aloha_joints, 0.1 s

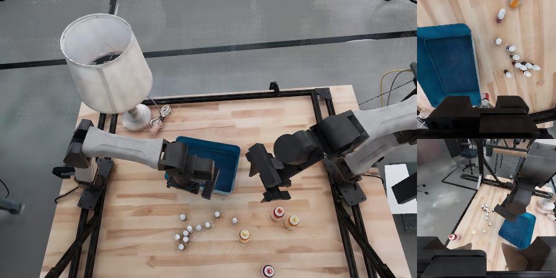R joints 0 76 86 -50 0 -1, -109 -132 297, -25 71 -66, 94 33 1, 72. L joints 6 115 100 -76 1 11, -38 124 134, -1 1 -100, -95 31 1, 13. Camera -315 -61 1001, 45 8 -89, 0 -100 -9
[0.104, 2.000, 1.752, -1.332, 0.011, 0.185, 0.18, 0.001, 1.335, 1.499, -0.881, -0.007, -0.018, 0.98]

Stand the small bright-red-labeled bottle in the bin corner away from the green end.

[0.268, 1.881, 1.605, -1.244, 0.008, 0.231, 0.00, 0.001, 1.335, 1.499, -0.881, -0.007, -0.018, 0.98]
